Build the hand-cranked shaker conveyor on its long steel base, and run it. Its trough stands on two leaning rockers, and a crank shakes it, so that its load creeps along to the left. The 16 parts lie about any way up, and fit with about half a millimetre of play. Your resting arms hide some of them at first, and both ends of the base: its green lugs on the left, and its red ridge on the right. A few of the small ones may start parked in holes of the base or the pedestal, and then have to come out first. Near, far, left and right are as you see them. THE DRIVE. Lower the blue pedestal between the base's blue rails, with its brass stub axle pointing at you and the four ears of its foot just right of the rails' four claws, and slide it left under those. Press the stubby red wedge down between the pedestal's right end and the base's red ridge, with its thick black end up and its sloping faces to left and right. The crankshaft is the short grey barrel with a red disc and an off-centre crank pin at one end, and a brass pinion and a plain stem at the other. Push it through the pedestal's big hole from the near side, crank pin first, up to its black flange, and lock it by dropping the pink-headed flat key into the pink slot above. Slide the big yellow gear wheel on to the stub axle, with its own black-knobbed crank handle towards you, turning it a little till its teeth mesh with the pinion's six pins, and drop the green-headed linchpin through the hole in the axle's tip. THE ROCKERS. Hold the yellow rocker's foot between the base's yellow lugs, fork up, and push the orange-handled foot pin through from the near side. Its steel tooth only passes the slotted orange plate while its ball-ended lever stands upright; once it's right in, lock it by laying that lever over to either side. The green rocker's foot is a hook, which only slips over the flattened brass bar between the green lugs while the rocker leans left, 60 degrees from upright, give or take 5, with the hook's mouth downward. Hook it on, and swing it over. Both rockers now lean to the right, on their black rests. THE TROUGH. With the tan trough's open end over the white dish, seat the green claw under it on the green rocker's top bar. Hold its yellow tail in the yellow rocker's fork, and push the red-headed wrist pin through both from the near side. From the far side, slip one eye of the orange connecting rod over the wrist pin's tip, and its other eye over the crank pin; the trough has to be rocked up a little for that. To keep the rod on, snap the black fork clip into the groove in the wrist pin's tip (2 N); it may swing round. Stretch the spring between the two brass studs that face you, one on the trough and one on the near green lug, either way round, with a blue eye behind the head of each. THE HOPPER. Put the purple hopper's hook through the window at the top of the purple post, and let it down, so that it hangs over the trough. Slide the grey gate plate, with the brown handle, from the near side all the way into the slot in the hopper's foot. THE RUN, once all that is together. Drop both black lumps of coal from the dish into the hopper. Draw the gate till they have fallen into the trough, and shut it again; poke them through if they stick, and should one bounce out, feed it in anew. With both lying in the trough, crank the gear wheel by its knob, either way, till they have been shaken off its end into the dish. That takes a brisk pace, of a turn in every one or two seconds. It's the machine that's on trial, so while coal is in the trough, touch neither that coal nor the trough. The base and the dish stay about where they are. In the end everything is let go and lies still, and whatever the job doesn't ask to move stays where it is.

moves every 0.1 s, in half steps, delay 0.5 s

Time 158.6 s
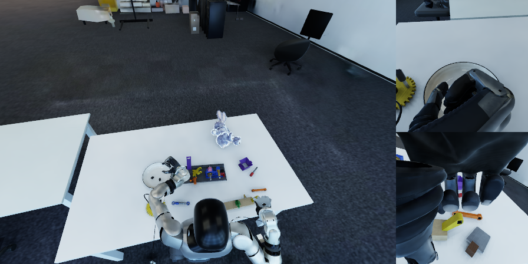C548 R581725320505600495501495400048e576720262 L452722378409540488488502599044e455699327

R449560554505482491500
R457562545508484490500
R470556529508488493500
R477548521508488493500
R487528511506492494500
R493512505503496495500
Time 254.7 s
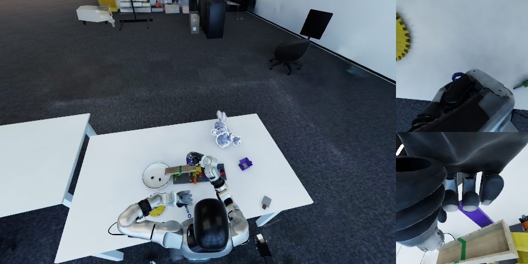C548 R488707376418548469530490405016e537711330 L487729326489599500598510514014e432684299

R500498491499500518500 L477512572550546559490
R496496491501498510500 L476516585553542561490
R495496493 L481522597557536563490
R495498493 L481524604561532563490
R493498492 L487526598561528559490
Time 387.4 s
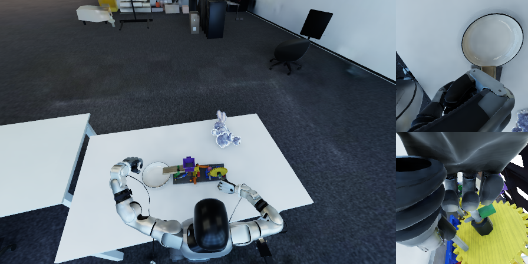C548 R536741360492571570600504507015e587706301 L428694359532594493502507600015e433684303

R528418499
R554432502
R574464507
R580490508
R573526508
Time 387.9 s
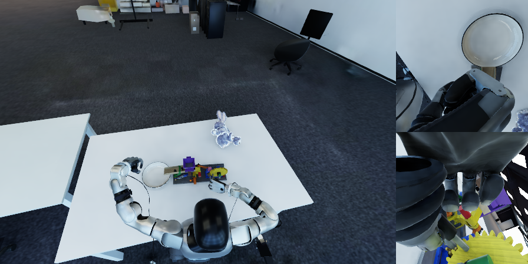C548 R527731359494571570600501508015e586705304 L428694359532594493502507600015e433684303

R567552507
R534572505
R507582504
R472578501
R448562499
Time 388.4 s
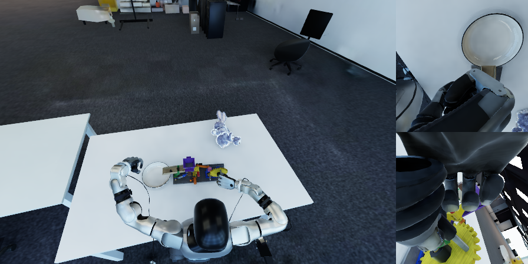C548 R542724360493571570600503507015e589698299 L428694359532594493502507600015e433684303

R429530495
R419506494
R427470492
R436446492
R464424494
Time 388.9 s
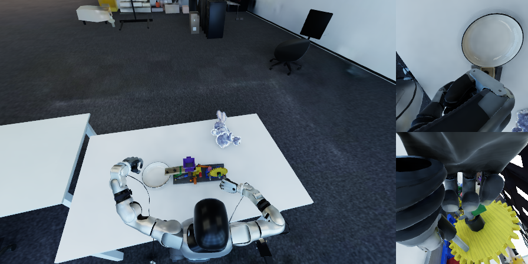C548 R541740360492572569600504507015e588704299 L428694359532594493502507600015e433684303

R483404498
R528418499
R554432502
R574464507
R582490509
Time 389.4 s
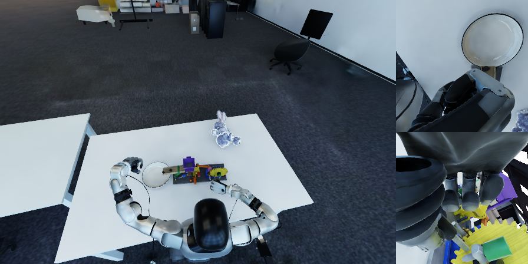C548 R527735359494571570600501508015e586707303 L428694359532594493502507600015e433684303

R573526508
R567552507
R534572505e499542490
R507582504e491558500
R474574502
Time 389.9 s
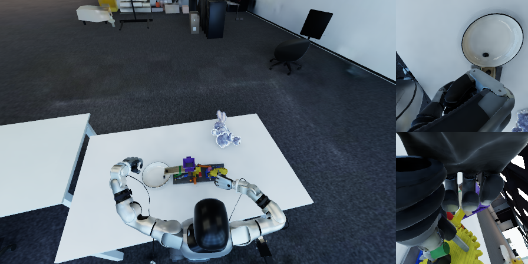C548 R540724360493571570600503507015e589699300 L428694359532594493502507600015e433684303

R450558500
R429530497
R417506493
R426470493
R438446493
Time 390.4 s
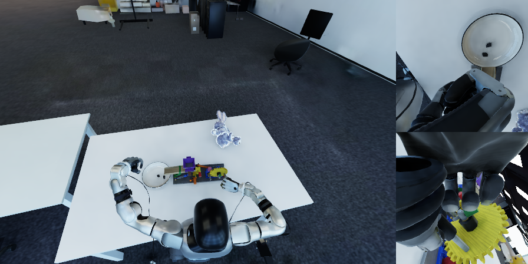C548 R544738360492572569600504507015e588704298 L428694359532594493502507600015e433684303

R466424495
R486408497
R528418499
R554432502
R574462507
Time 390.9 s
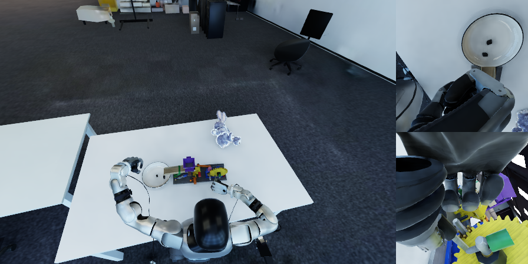C548 R529739359495572570600500507015e585709302 L428694359532594493502507600015e433684303

R582490509
R575526509
R566552509
R531570506
R503580504
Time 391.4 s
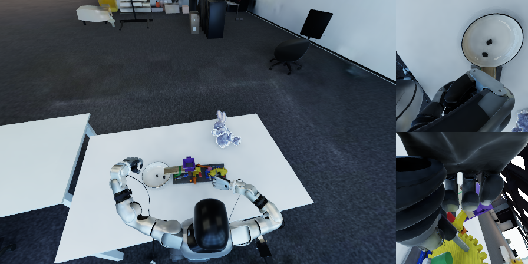C548 R535723359494571570600501508015e588702302 L428694359532594493502507600015e433684303

R492554502
R495520502
hold
hold
hold
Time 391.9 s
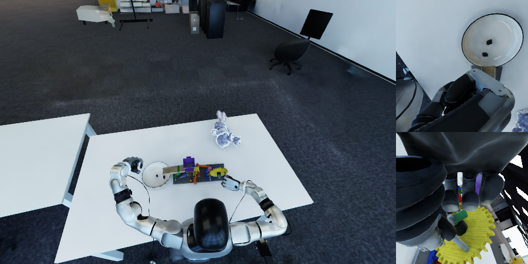C548 R545736360493572569600503507015e589702297 L428694359532594493502507600015e433684303

hold
hold
hold
R502500501501502498516
R502500501501502498516
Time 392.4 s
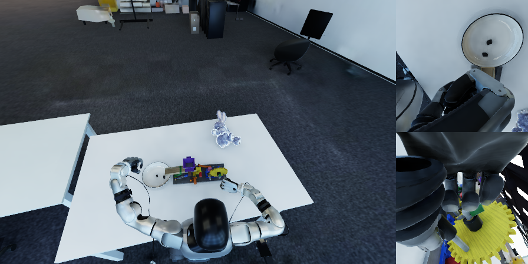C548 R544737360493571570600503507015e588705297 L428694359532594493502507600015e433684303

R502500501500500500512
R496500498
hold
hold
hold
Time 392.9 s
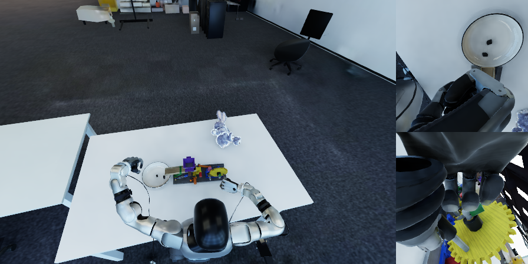C548 R545737361495571571600502506022e588705297 L428694359532594493502507600015e433684303

R498490495
R499478490
R499458481
R498444478
R498426471
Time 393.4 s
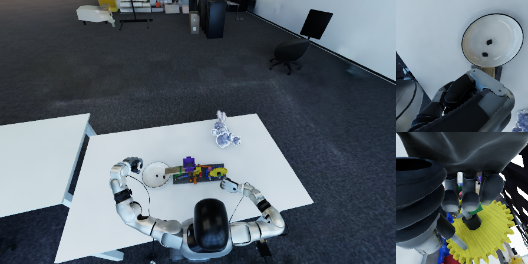C548 R545737361494571570600502507023e589704297 L428694359532594493502507600015e433684303

R496412466
R493436476
R488460493503500506500
R489482503503500506500
R497494501
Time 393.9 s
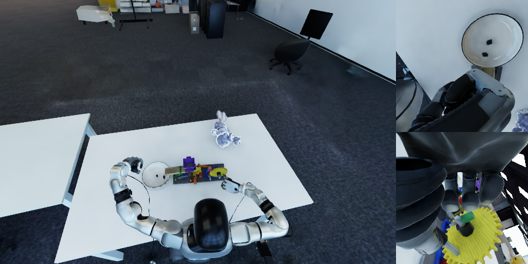C548 R546729357495571570600500507023e590697294 L428694359532594493502507600015e433684303

R500498500
hold
R501496503501502503540 L500500500500500500540
R501498503500500500540 L500500500500500500540
R502500501500500500538 L500500500500500500540
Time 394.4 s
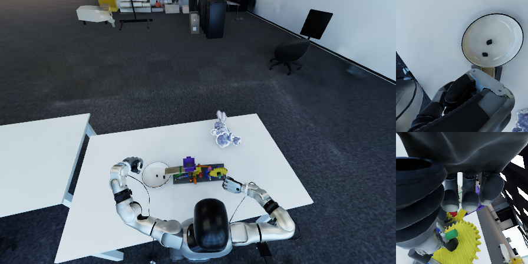C548 R545722354494571570600501507023e590688291 L428694359532594493502507600016e433684303

R503502499498500499522 L500500500500500500529
R503504499498500499511 L500500500500500500518
L500500500500500500506
hold
hold
